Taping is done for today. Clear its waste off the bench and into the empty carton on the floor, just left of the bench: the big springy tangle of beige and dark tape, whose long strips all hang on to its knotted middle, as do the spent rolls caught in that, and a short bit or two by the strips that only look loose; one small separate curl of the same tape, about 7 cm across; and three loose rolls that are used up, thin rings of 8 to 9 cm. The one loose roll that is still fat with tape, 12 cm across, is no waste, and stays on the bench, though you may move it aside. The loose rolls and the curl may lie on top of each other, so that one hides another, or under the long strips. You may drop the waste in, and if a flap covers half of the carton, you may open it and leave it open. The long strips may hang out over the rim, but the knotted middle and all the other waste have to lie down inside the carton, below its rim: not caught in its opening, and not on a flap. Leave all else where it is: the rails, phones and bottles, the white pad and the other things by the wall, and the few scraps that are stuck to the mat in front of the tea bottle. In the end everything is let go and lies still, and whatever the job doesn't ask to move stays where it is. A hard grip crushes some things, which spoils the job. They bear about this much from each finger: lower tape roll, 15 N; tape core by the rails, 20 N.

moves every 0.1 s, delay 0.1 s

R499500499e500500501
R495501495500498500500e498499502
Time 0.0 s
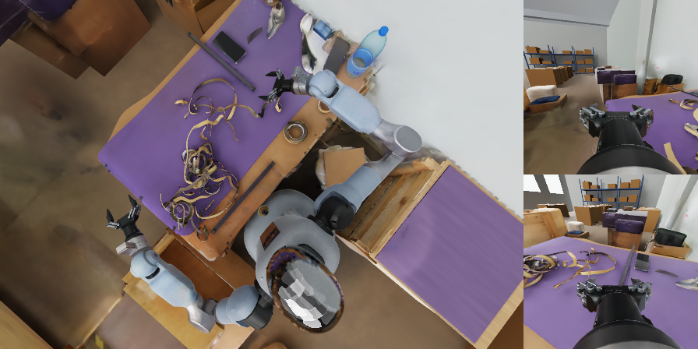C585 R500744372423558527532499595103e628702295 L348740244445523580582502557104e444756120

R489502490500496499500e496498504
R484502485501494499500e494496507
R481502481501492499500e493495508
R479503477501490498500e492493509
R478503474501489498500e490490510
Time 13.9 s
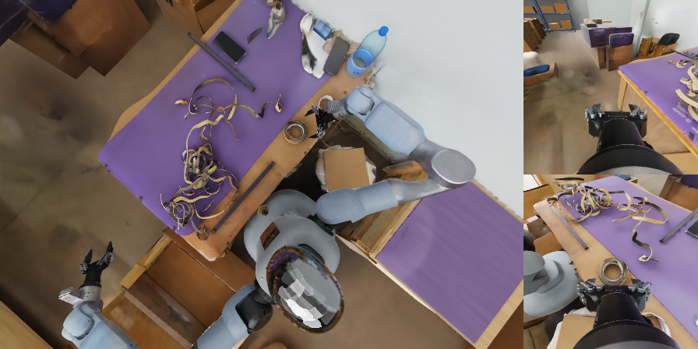C585 R553761329451587492484500599103e640664265 L330747198473567569593500536086e428672106

L524493515496510499500e500487507
L509498505498504500500e500495503
L502500501
hold
hold
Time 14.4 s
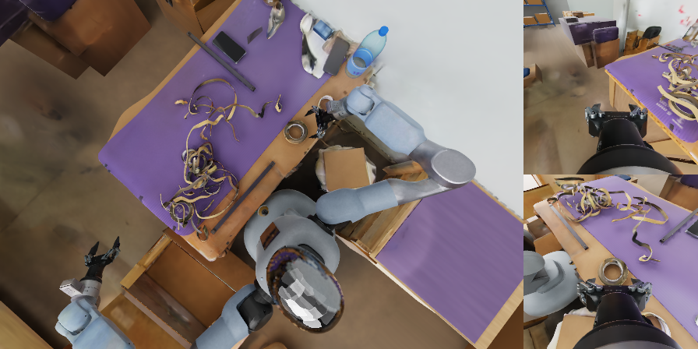C585 R553761329451587492484500599103e640664265 L339745204482571568597501525086e427665110

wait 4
L504497505499502501500e499497503
L513491519494508503500e497489511
L527483537489517505500e494478524
L542476555484524507500e492469537
L555478564479530510500e493464549
L568482570476534512500e495463559
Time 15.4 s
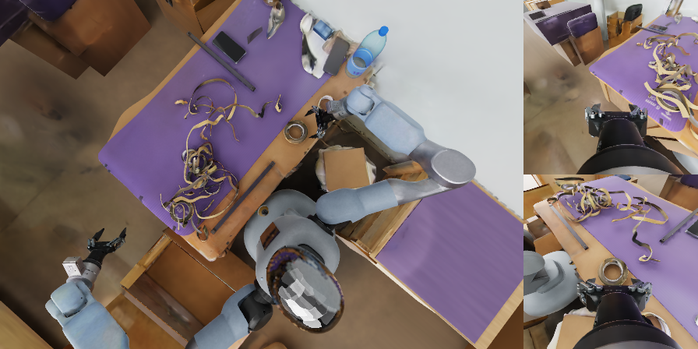C585 R553761329451587492484500599103e640664265 L354737222494585553599514490086e426655125

L578489569473536513500e498464569
L586496567471538515500e502468577
L589502562471538516500e507475581
L591507556473537516500e513482582
L590509550476535517500e518489579
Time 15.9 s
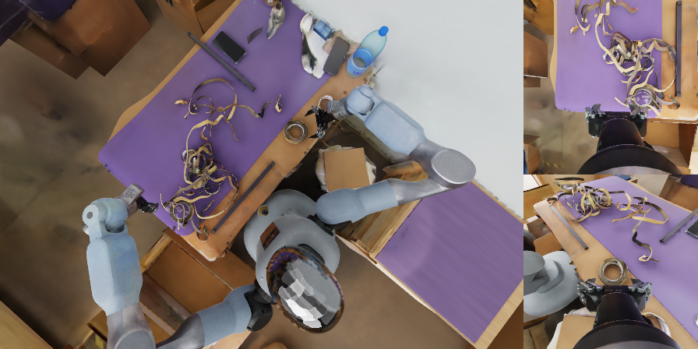C585 R553761329451587492484500599103e640664265 L391734251488599511569516429086e427641158

L585511542480532516500e521495572
L579512535484529513500e522500563
L566511526488524511500e520503550
L552508519493518508500e516504537
L533506511496510504500e509504521
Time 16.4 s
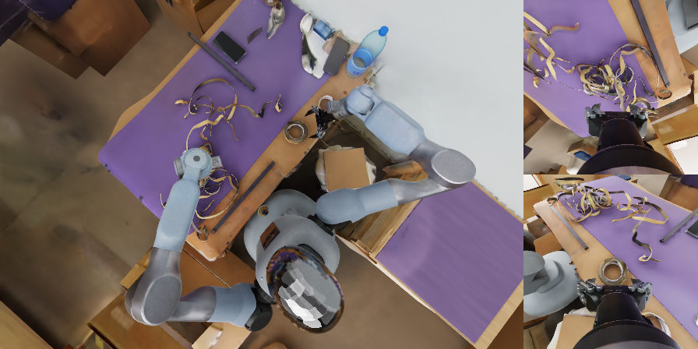C585 R553761329451587492484500599103e640664265 L428738269462592493522502403086e437638190

L513503504498504501500e503502508
L503501501
hold
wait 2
L502515503501495497500
L503530504501491495500
